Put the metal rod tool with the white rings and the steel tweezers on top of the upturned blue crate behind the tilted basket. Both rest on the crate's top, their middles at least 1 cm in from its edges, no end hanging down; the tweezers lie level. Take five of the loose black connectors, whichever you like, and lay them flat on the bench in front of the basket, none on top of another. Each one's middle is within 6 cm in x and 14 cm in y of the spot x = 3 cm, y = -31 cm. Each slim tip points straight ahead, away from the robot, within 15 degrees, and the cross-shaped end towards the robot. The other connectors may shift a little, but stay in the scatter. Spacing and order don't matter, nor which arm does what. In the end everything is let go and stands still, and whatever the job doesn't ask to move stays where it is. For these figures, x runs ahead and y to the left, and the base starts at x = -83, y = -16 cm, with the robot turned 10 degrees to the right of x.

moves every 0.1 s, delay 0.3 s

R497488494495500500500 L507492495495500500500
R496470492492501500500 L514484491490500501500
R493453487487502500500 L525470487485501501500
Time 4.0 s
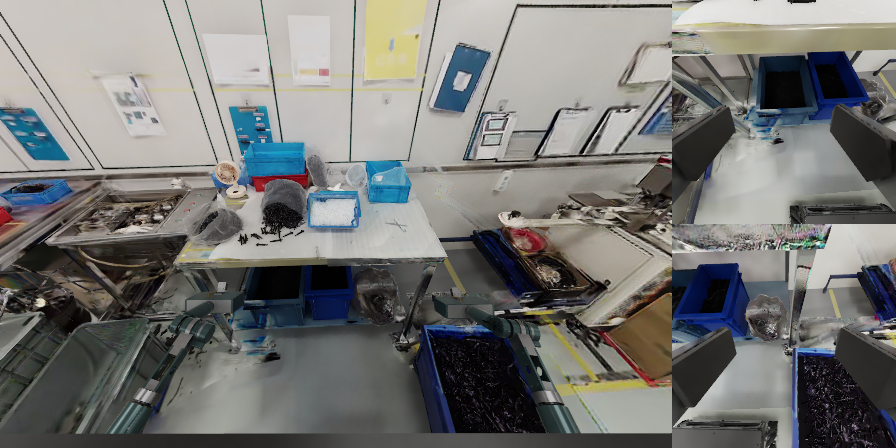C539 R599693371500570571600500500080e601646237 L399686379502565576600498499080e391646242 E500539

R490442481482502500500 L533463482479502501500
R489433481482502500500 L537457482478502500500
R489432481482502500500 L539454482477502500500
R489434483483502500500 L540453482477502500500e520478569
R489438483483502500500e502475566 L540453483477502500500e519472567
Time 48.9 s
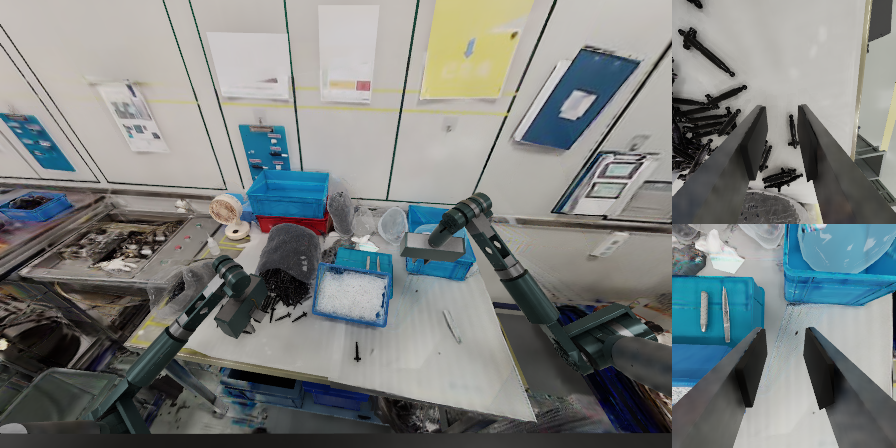C539 R566641375508590543598500482029e615618294 L428676342502600501472501404025e388638275 E500539

L497502499
hold
hold
hold
hold
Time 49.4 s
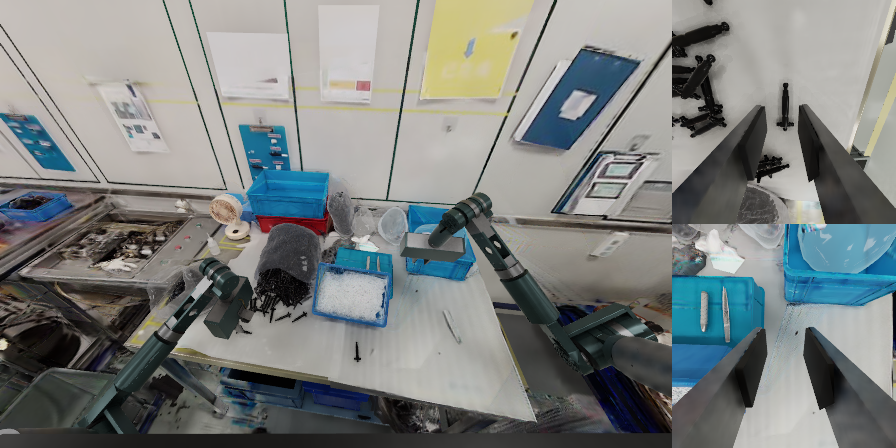C539 R566641375508590543598500482029e615618294 L422680342501600501479501402026e385639271 E500539

L500508499
L500517498
L500519498
L500518498
L500513499
L500508499
L500503500499500500474
L500501500499500500474
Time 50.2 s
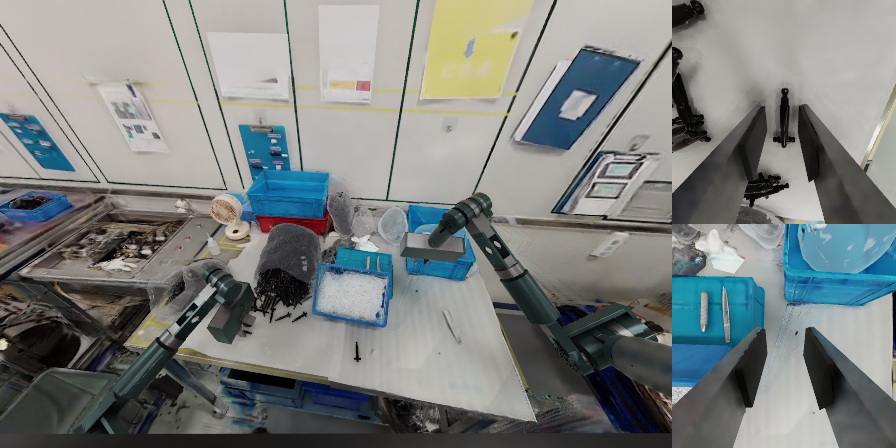C539 R566641375508590543598500482029e615618294 L422687342501600501480501402026e384640269 E500539

L500499502501500499493
L500500501501500500494
L500494500500500500494
L500487500
L500475500
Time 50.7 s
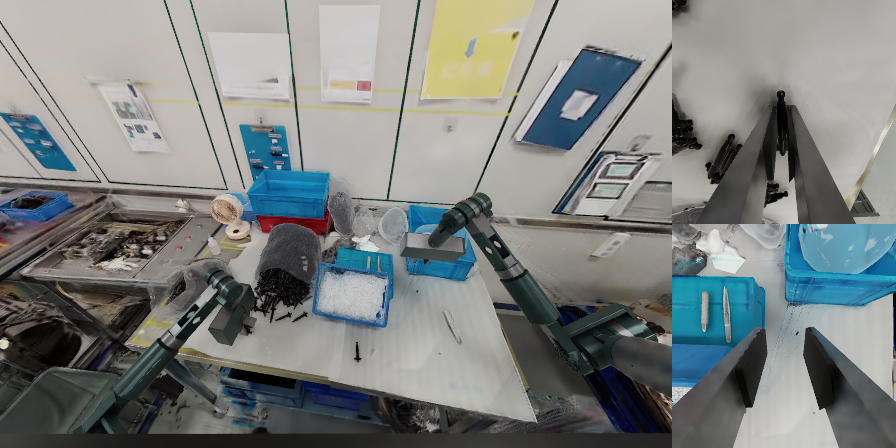C539 R566641375508590543598500482029e615618294 L422688342501600501479501402007e384640270 E500539

L500465501
L501478502
L501494502
hold
hold
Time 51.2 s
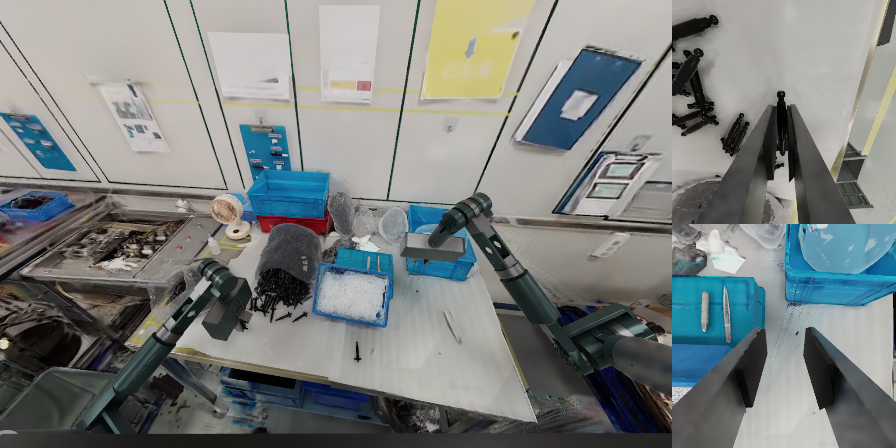C539 R566641375508590543598500482029e615618294 L422677342501600501479501402007e386639272 E500539

hold
L511500498500493500494
L523500496500486500494
L540500493499478499494
L551500491499472499494
L558500490500469498494
L561500489499467498494
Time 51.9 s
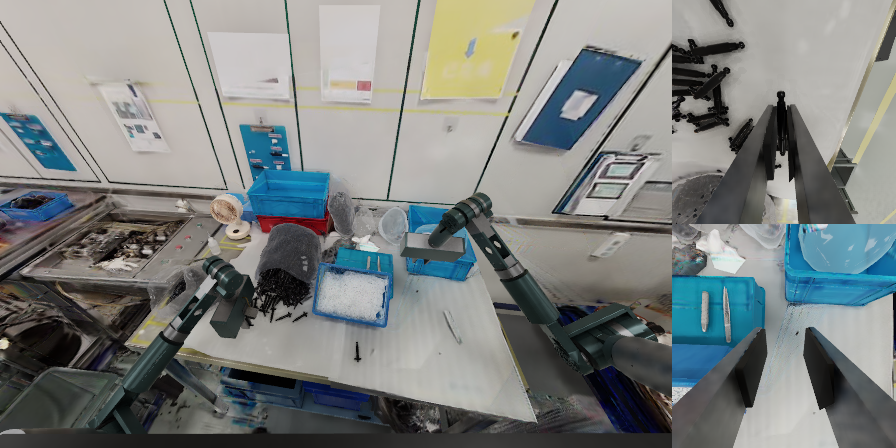C539 R566641375508590543598500482029e615618294 L434677340501600501506501400007e397640271 E500539

L562500488499467498494e538496498
L561500489499467499494e531494501
L558500490499467499494
L562499489499467498494
L561500488498467499494e516490514
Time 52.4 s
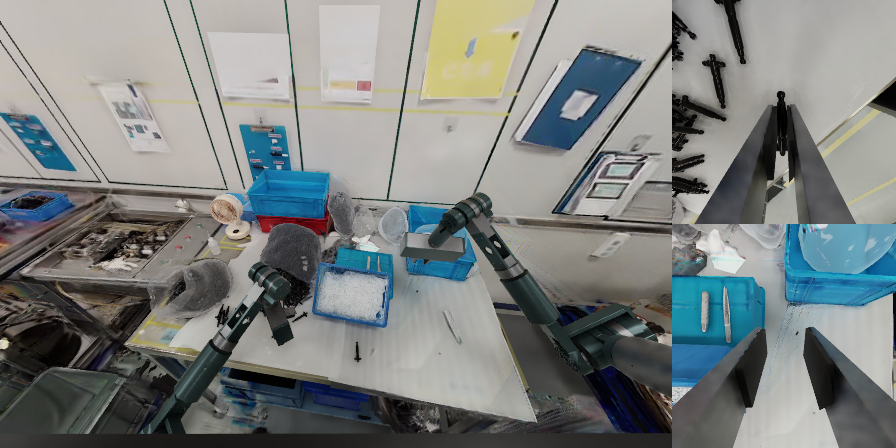C539 R566641375508590543598500482029e615618294 L464677334503600501565499424007e419639269 E500539

L559499490498467499494e503488528
L556500492499467500494
L557501491499467500494
L542513494500477500494e503485526
L524525498500487500494
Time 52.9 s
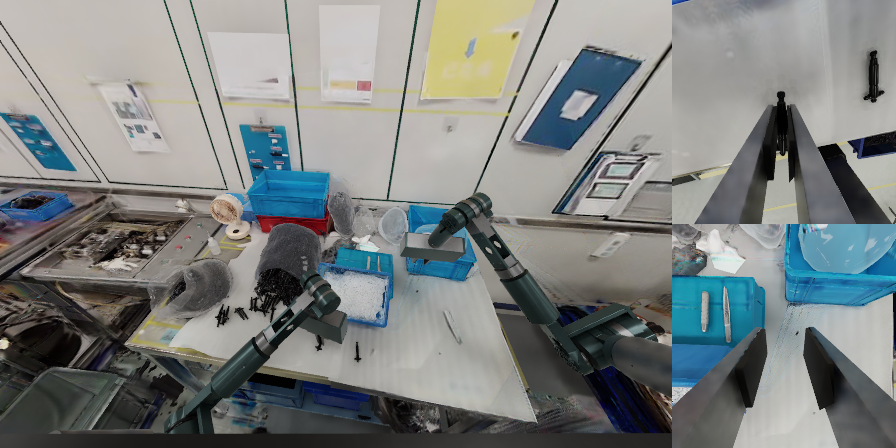C539 R566641375508590543598500482029e615618294 L496678327505600500598495479007e429633275 E500539

L509524499500494500494
L501518499
L500510500e496499505
L500503500e497498506
hold
